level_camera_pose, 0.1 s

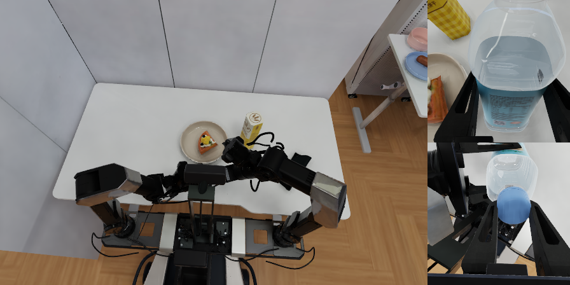R 67 766 293, -36 90 25, 90 26 35, 30. L 31 850 316, 82 43 38, 24 35 -91, 57. Camera 952, 2 88 47, 100 -2 0
R517691323464590525590526535030 L508712329582543538524535409057

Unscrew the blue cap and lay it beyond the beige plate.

R517690323464590525572510568000 L508712329582543538524534409017
